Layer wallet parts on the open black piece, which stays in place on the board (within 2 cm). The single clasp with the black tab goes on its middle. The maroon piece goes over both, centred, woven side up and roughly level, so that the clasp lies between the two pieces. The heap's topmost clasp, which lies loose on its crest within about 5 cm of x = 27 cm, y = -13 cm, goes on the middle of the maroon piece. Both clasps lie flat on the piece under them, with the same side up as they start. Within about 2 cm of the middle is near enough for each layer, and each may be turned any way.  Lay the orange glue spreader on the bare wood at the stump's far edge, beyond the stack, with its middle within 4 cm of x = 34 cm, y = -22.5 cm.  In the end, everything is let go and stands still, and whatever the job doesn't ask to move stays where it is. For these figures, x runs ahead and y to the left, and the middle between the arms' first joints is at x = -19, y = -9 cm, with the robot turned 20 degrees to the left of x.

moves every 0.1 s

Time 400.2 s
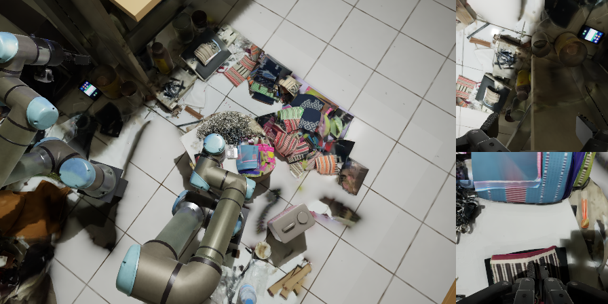C576 R489824317500600499508499400008 L372731394517587546405502532087

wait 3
R500501500
R500502500
R500503500
R499504499
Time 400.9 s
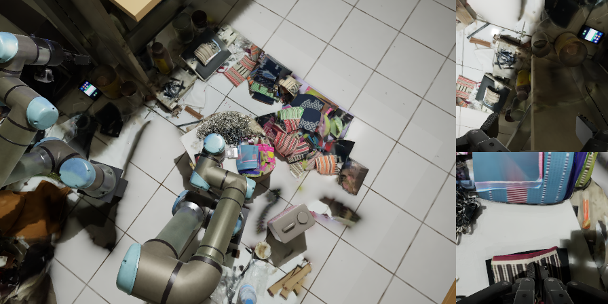C576 R489825317500600499508499400008 L372731394517587546405502532087

R499504499
R499504498
R500503498
R500504499
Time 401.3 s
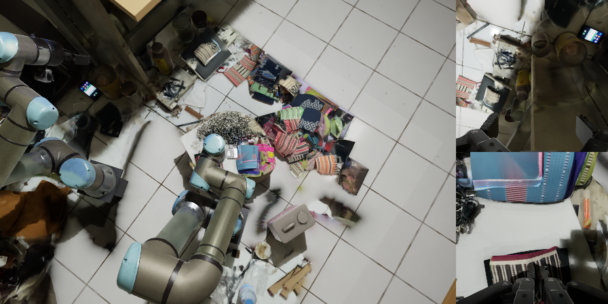C576 R489826317500600499508499400008 L372731394517587546405502532087

R500504499
R500504499
R500503499
R500503499
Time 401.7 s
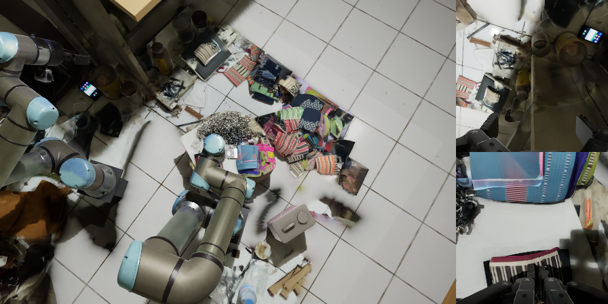C576 R489826317500600499508499400008 L372731394517587546405502532087

R500503499
R500502499
hold
hold
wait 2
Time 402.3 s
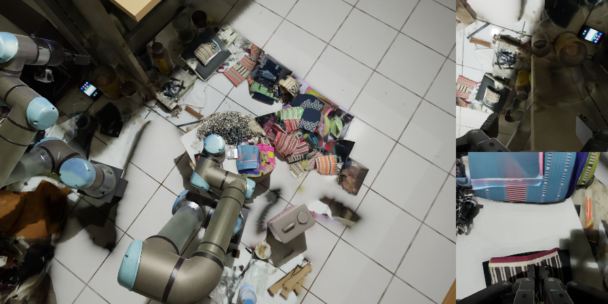C576 R489827317500600499508499400008 L372731394517587546405502532087

R500500499500500500516
R500500499500500500516
R500494499500500500516
R500489500500500500507
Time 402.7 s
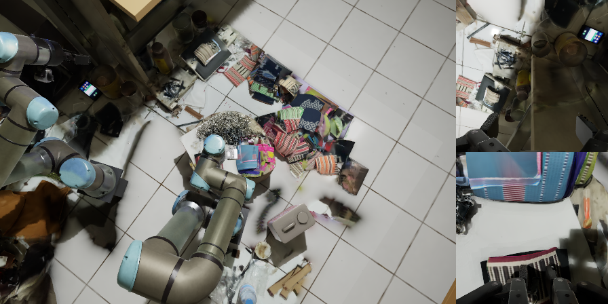C576 R489826317500600499508499400023 L372731394517587546405502532087

R500484501
R500484501
R500489501
R500494501
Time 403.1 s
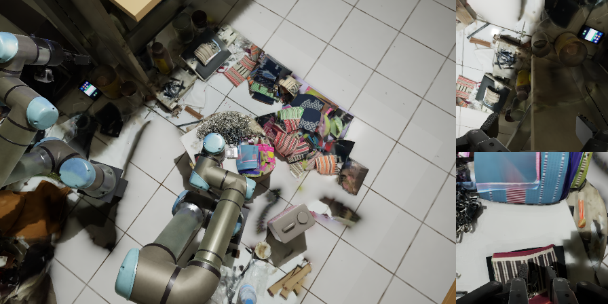C576 R489822317500600499508499400023 L372731394517587546405502532087

hold
hold
R504500499
R512502495
R524505487
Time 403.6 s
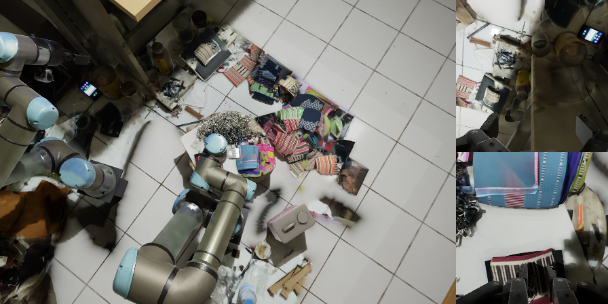C576 R491822316500600499508499400023 L372731394517587546405502532087

R531509480
R535513475500499500500
R533516473
R530517473
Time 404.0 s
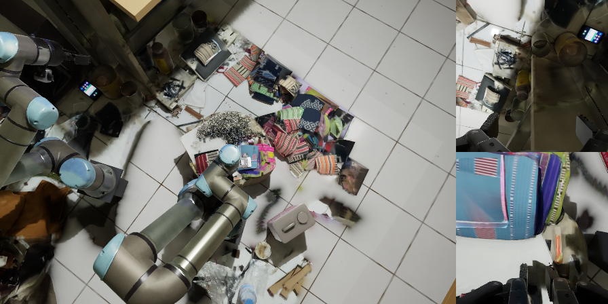C576 R504827307500600499509499400023 L372731394517587546405502532087

R524517476
R518515481
R510510488
R504505494
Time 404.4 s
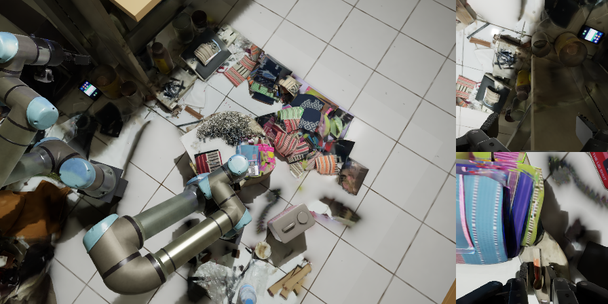C576 R510831300500600499509499400023 L372731394517587546405502532087

R500501498
hold
hold
hold
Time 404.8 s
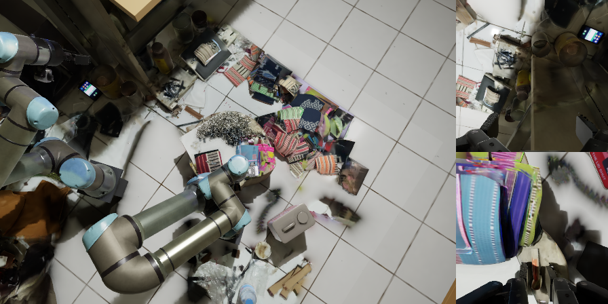C576 R510832300500600499509499400023 L372731394517587546405502532087

hold
R500502501
R500503501
R500504500
R500503500
R500503500
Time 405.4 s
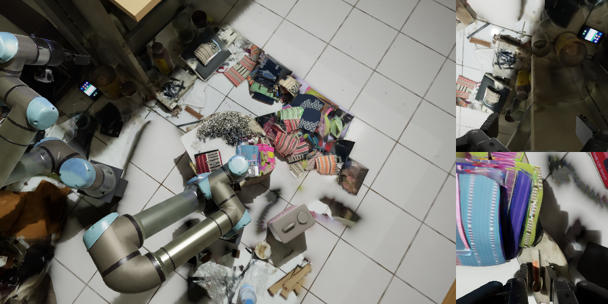C576 R510833300500600499509499400023 L372731394517587546405502532087

R500503500
R499503500
R499503500
R499503500
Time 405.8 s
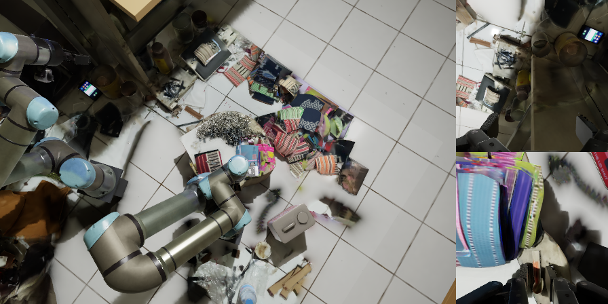C576 R510833300500600499509499400023 L372731394517587546405502532087

R500503500
R500503500
R500504500
R499504500
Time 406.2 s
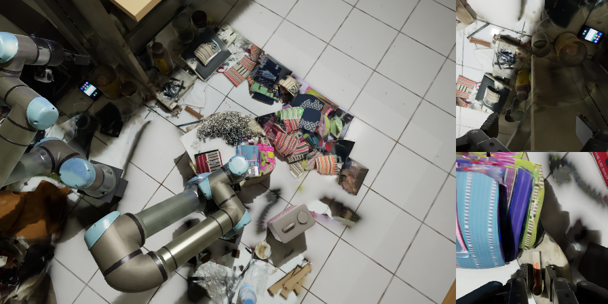C576 R510834300500600499509499400023 L372731394517587546405502532087

R499504500
R499502500
hold
hold
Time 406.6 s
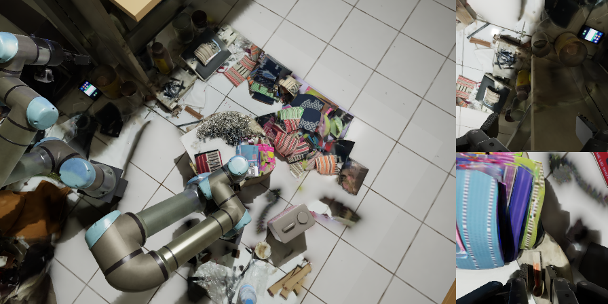C576 R510835300500600499509499400023 L372731394517587546405502532087

hold
hold
R500500500500499500477
R500500500500499500477
R500499500500500500477
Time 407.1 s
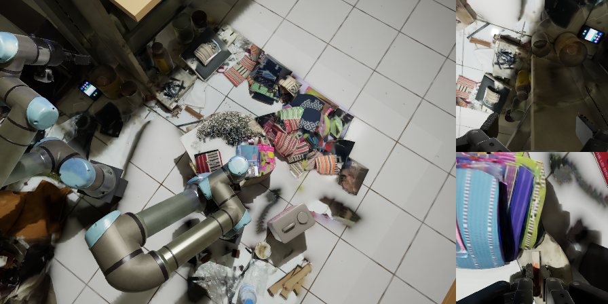C576 R510835300500600499509499400010 L372731394517587546405502532087

R500499500500500500490
R500494500500500500490
R501490500500500500490
R501486500
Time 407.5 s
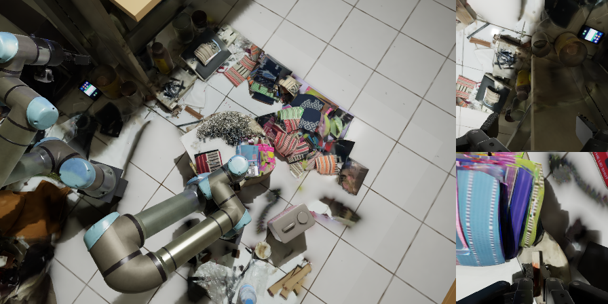C576 R510833300500600499509499400010 L372731394517587546405502532087

R501486500
R501485501
R501486501
R501486500
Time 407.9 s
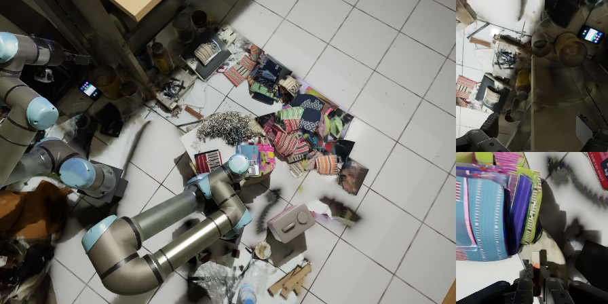C576 R510828300500600499509499400010 L372731394517587546405502532087

R501486500
R501490500
R501496501
hold
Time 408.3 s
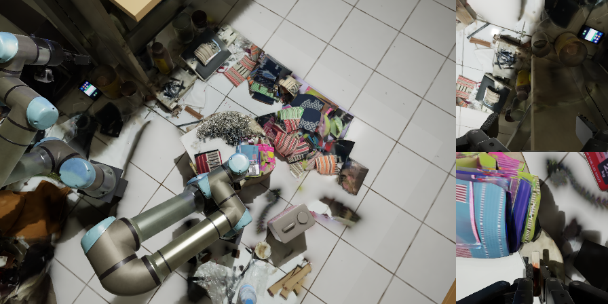C576 R510825300500600499509499400010 L372731394517587546405502532087

hold
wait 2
R501497501
R505492506500503500490
R511486514500506500490
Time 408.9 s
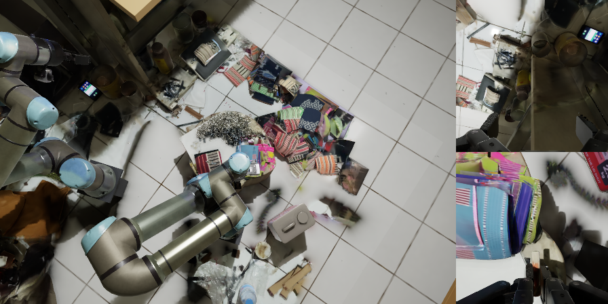C576 R511824301500600499507499400010 L372731394517587546405502532087

R518481523500510500490
R524478532500513500490
R528479541500515500490
R531484550500517500490
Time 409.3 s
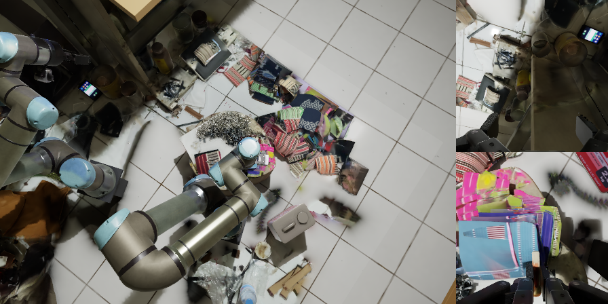C576 R520816314500600499490499401010 L372731394517587546405502532087

R532491558500517500490
R532499565500518500490
R529508569500518500490
R525517569500518500490
